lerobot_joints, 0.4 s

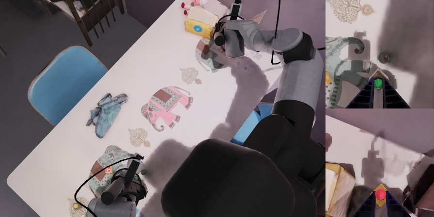R joints -37 -78 70 -66 -37 37 16, 356 -696 62, 32 -63 -71, -89 -46 0, 16. L joints -16 32 -33 -128 38 89 109, 251 51 81, 12 -41 -90, -96 -28 0, 14. Camera 148 23 1115, 18 -22 -96, -78 -63 0
{"right_j1.pos": -37.1, "right_j2.pos": -78.5, "right_j3.pos": 69.9, "right_j4.pos": -66.5, "right_j5.pos": -36.7, "right_j6.pos": 36.7, "right_j7.pos": 15.9, "right_grip.pos": 16, "left_j1.pos": -15.8, "left_j2.pos": 31.7, "left_j3.pos": -33.3, "left_j4.pos": -128.1, "left_j5.pos": 38.3, "left_j6.pos": 89.2, "left_j7.pos": 108.9, "left_grip.pos": 13}

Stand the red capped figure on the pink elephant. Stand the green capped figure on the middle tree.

{"right_j1.pos": -37.2, "right_j2.pos": -78.6, "right_j3.pos": 69.9, "right_j4.pos": -66.3, "right_j5.pos": -36.9, "right_j6.pos": 36.7, "right_j7.pos": 15.8, "right_grip.pos": 0, "left_j1.pos": -16.8, "left_j2.pos": 33.0, "left_j3.pos": -32.9, "left_j4.pos": -129.6, "left_j5.pos": 39.8, "left_j6.pos": 90.1, "left_j7.pos": 107.1, "left_grip.pos": 0}
